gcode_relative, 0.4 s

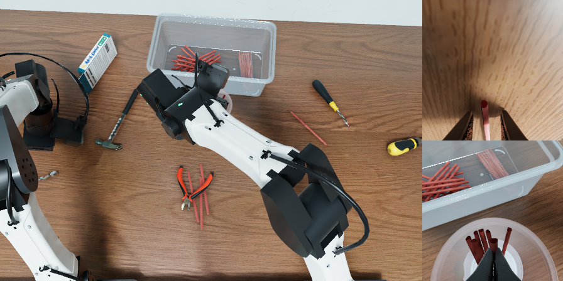R 420 8 138, 67 -32 -67, -41 -91 2, 2. L 351 432 14, -6 34 -94, -99 -13 2, 21. Camera 1 -2 858, 40 1 -91, 4 -100 0

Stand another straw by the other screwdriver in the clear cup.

T1 G91 G1 X-0.3 Y0.2 Z-0.5 A0.0 B0.0 C0.0 S0.0
T2 G91 G1 X0.0 Y0.0 Z0.0 A0.0 B0.0 C0.0 S19.0
